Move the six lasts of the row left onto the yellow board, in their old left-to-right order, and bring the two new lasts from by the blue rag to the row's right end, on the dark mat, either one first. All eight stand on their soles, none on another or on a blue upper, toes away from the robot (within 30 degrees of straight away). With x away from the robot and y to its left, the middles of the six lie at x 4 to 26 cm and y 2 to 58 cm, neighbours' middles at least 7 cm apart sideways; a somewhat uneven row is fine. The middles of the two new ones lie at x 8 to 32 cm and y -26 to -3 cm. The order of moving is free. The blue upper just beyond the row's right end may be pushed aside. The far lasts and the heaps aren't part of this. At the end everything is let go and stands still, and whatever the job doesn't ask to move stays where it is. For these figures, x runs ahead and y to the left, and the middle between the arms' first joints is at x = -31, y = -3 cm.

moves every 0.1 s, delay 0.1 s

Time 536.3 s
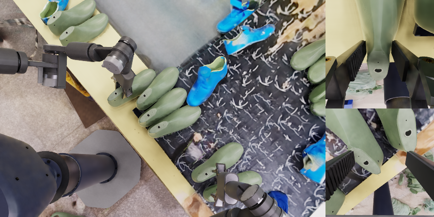C578 R544737233494600499491498400074e521713190 L452753322479596483562500421040e398707346

L500500500500500500461
L500500501500500500461
L500494500
L500488500
L501485500e503486514
L501490500e501486518
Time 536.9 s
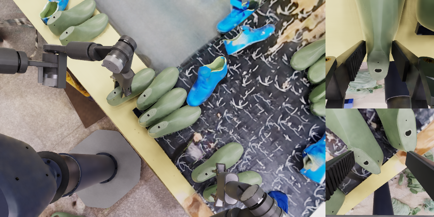C578 R544737233494600499491498400074e521713190 L451751322478596483562500422040e398706347

L501496504
L501500503
hold
hold
hold
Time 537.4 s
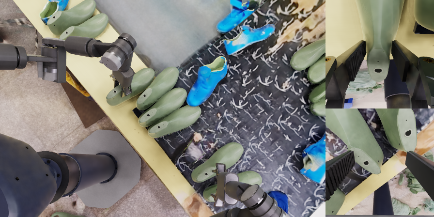C578 R544737233494600499491498400074e521713190 L451749323479596483562501422040e399703351

hold
hold
L493499511e494504505
L475498541498500500490e478512519
L452498576497498500490e459521534
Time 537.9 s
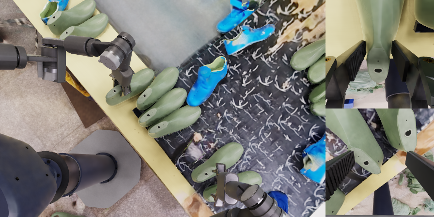C578 R544737233494600499491498400074e521713190 L449749326479596483561499421040e396704353

L430496600499496500490e443524542
L417493601501495500490e438521541
L421492584503495500490e443514534
L445494554503496500490e461508522
L477498522e483503509
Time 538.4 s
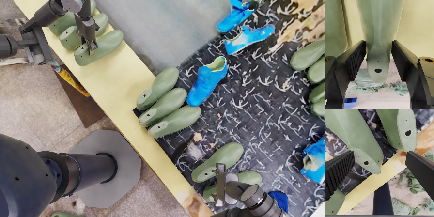C578 R544737233494600499491498400074e521713190 L413745370479596483565500424040e372713369

L495500505
hold
hold
hold
hold
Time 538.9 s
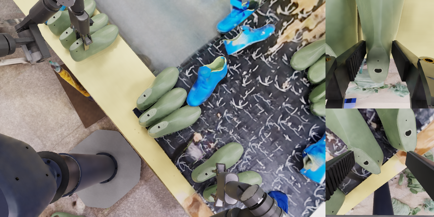C578 R544737233494600499491498400074e521713190 L410745373480596483566501425040e368714371

L500509500e496504499
L500525500e487510498
L498530499e485511498
L496517500e491506499
L497505500
hold
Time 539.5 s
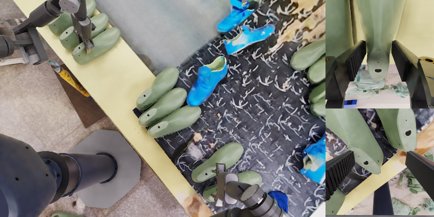C578 R544737233494600499491498400074e521713190 L410753372480596483564499424040e364717371

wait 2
L500500501500499500523
L500499501500499500523
L500493501500500500522
L500488500500500500508
L500485500
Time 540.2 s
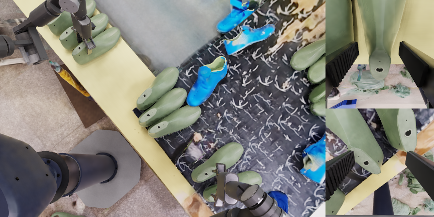C578 R544737233494600499491498400074e521713190 L410752373480596483565500424061e365716371

L501485500e502490509
L501485500e501488511
L499485502
L500485501
L501489501
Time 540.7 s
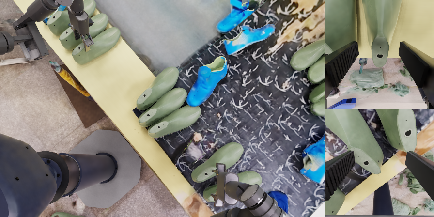C578 R544737233494600499491498400074e521713190 L410744373480596483565500424061e366712374

L501495501e499493507
Le497495507
hold
hold
hold
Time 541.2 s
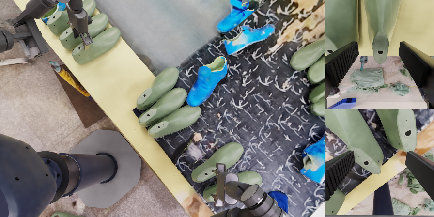C578 R544737233494600499491498400074e521713190 L410742373480596483565500424061e367710375

hold
L507500496e505498499
L524500487498500499500e516494496
L544500475497499499500e529488491
L563498460496499499500e542481485
L575495449496500498500e551474480
L580492442498499498500e555468475
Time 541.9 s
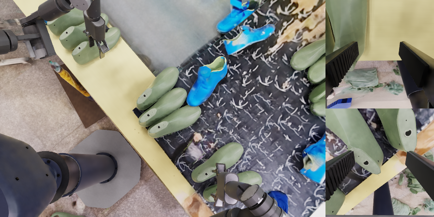C578 R544737233494600499491498400074e521713190 L431742361482596478567495426061e379704371

L579490437500498498500e556462470
L574488437502498498500e553458467
L567488441504498498500e548456464
L557488448505497498500e541457464
L546489457506497498500e532462467
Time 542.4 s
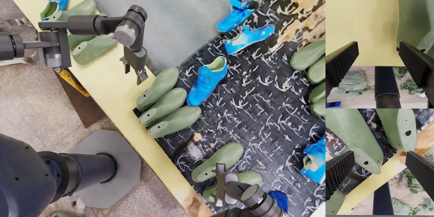C578 R544737233494600499491498400074e521713190 L469738331487597479571494430061e404686357

L533491469505498498500e522471474
L519494482503499498500e512482484
L507497493e505493494
hold
hold
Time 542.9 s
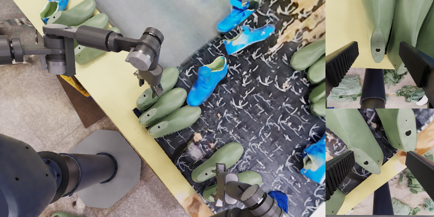C578 R544737233494600499491498400074e521713190 L481735320491598484573496432061e413675347

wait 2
L500515500e499507499
L500541500500499500500e495521498
L498548500e493525498
L496527500e496514498
L498507500
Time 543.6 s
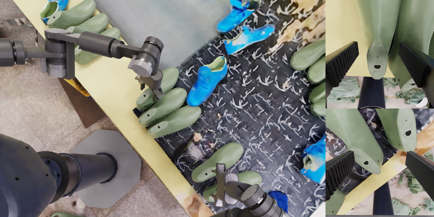C578 R544737233494600499491498400074e521713190 L481747319491598484574496433061e412681347

hold
hold
hold
L500500500500500500460
L500500500500500500460
L500500500500500500460
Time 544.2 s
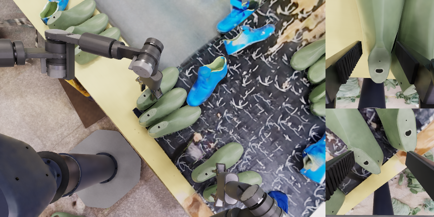C578 R544737233494600499491498400074e521713190 L481749320490598484574496433046e411683347

L500500500500499500461
L500500500500499500461
L500500500500500500460
L500494500
L500488500
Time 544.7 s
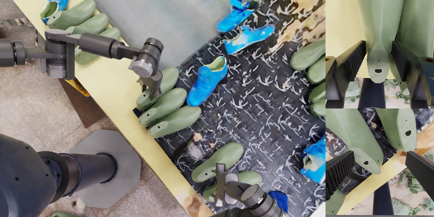C578 R544737233494600499491498400074e521713190 L481749320490598484574497433040e411682347

L501485500
L501491500
L501497500
hold
hold
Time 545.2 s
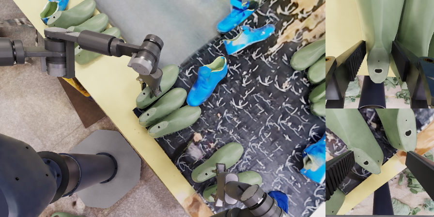C578 R544737233494600499491498400074e521713190 L481746321491598485574497433040e412681348

L497500501e499501501
L490501507499501501490e493509508
L479503514497503501490e486518516
L468505523496503500490e476528524
L458507531497503500490e467535529
L450508537498503500490e461537530
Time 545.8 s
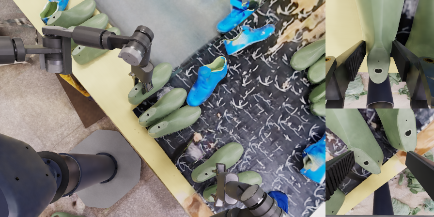C578 R544737233494600499491498400074e521713190 L470746326489598481571495430041e404689354

L444508541499503500490e455537530
L439508542500503499490e451536529
L437506542501502499490e450533526
L440505539502502500490e453527521
L447504532503502500490e459520517
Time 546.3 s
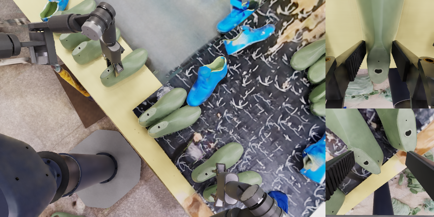C578 R544737233494600499491498400074e521713190 L444748345489598482567494426041e384705367

L458502524503501500490e467514512
L474501515e479509507
L490501506e491504503
L498500501
hold
